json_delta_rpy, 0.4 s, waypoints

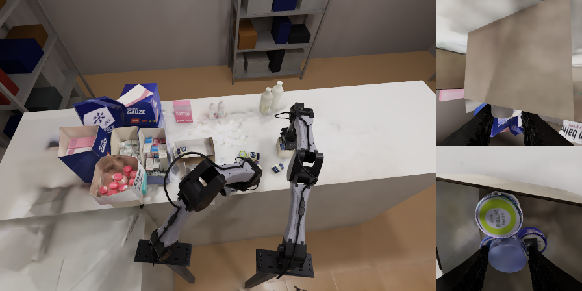R 515 -273 34, 6 2 -100, -98 -20 -7, 45. L 307 88 78, 40 77 -49, -89 46 0, 31. Camera -150 14 967, 57 4 -82, 8 -100 1

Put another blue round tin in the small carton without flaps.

{"right": {"position": {"x": 1.4, "y": -0.2, "z": 28.6}, "rotation": {"roll": -0.2, "pitch": -2.8, "yaw": 0.0}, "grip": 0.47}, "left": {"position": {"x": -0.4, "y": 0.5, "z": 19.0}, "rotation": {"roll": -3.1, "pitch": -2.5, "yaw": 0.2}, "grip": 0.32}}
